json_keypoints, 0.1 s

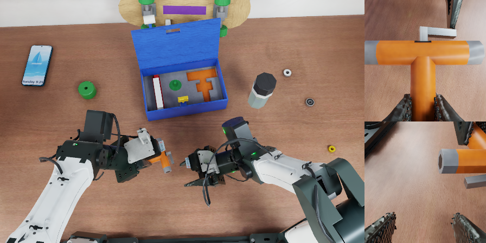R 192 12 72, -15 90 -42, 98 18 3, 49. L 227 119 101, 12 -57 -81, -96 -28 5, 20. Camera 23 20 891, 37 0 -93, -3 -100 -1
{"right": {"points": [210.1, -95.5, 122.2, 157.4, 5.6, 71.1, 225.7, 18.3, 72.8]}, "left": {"points": [212.1, 187.4, 198.6, 207.9, 113.7, 101.9, 246.1, 124.9, 100.0]}}

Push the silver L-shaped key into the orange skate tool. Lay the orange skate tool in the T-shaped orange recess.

{"right": {"points": [210.0, -95.5, 122.1, 157.0, 5.5, 71.1, 225.9, 18.2, 72.7]}, "left": {"points": [242.1, 170.6, 221.7, 257.3, 106.0, 121.3, 275.1, 115.0, 120.1]}}
